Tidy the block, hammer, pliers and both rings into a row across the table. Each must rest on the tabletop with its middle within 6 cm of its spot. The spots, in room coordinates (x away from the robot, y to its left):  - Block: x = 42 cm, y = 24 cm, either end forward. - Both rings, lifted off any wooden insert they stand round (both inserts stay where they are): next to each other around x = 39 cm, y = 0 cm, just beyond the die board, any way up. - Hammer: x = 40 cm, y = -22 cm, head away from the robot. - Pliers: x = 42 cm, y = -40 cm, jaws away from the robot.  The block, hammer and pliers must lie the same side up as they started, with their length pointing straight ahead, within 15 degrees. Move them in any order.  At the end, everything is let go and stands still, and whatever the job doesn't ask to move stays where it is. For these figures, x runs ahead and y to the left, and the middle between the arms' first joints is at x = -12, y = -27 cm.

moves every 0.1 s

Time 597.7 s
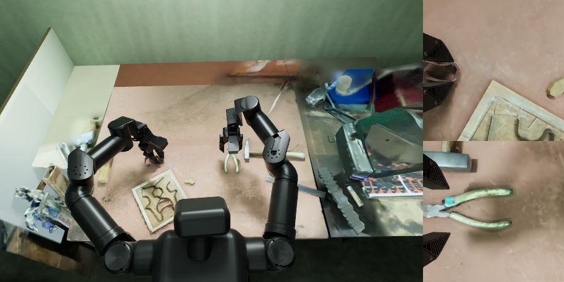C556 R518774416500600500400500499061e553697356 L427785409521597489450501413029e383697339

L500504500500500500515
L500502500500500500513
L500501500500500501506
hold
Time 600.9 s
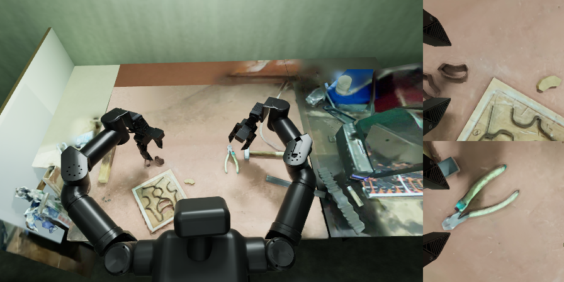C556 R527770422467594497423475559061e573696351 L425770410520597488451500413074e382692338

R545497508486540515500e544499480
R548500503484540515500e543499477
R549503498483539514500e540500475
R548506493483536513500e536500475
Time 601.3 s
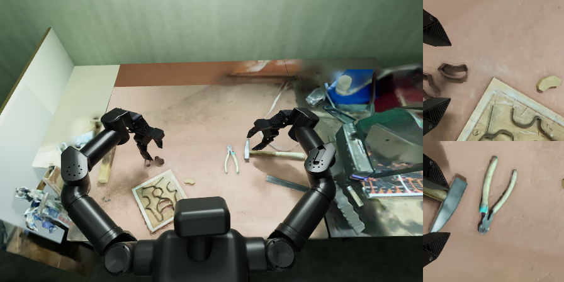C556 R545770423446584502474481595061e589696341 L425770410520597488451500413074e382692338

R542507490483531512500e530501477
R536508488485525510500e523502480
R526507489489518508500e517501484
R515505492493511504500e510500490
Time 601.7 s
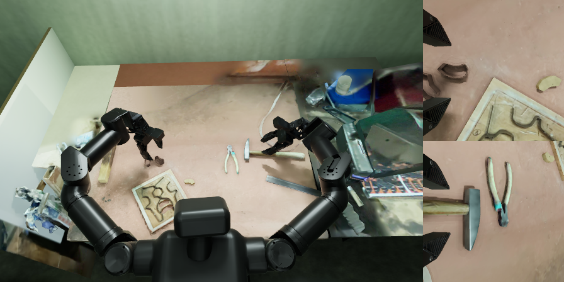C556 R558772418436577506508499600061e597697334 L425770410520597488451500413074e382692338

R505502497497504501500e504500496
hold
hold
hold
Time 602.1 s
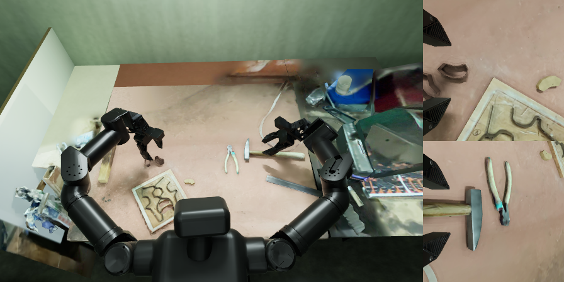C556 R558772418436576506510500600061e598697333 L425770410520597488451500413074e382692338

hold
R498506499500500500493
R496511499500499500493
R495514499500499500495
R495514500
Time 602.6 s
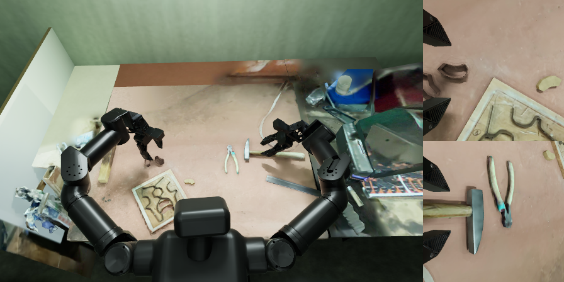C556 R557776418436577506509500600055e597698334 L425770410520597488451500413074e382692338

R495514500
R494514500
R494514500500499500485
R495513500500499500485
